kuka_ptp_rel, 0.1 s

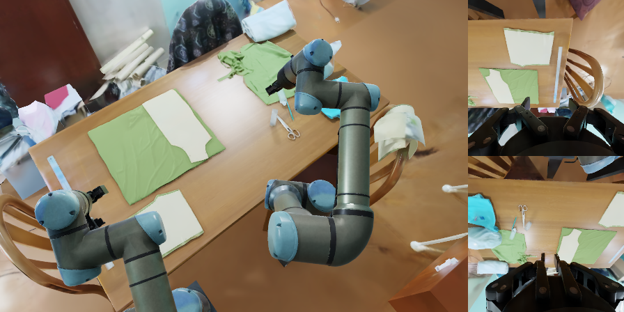R joints 45 -127 111 -95 -70 -42, 372 -358 409, 47 2 -88, -3 100 1, 24. L joints 72 -127 112 -104 -83 -14, 373 366 419, 49 -1 -87, 1 100 -1, 88. Camera -165 229 1276, 40 -31 -86, -61 -79 0

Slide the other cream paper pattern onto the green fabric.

R: GRIP(23.9)
L: PTP_REL {A1 -0.12, A2 0.71, A3 0.16, A4 -0.41, A5 -0.05, A6 -1.59}
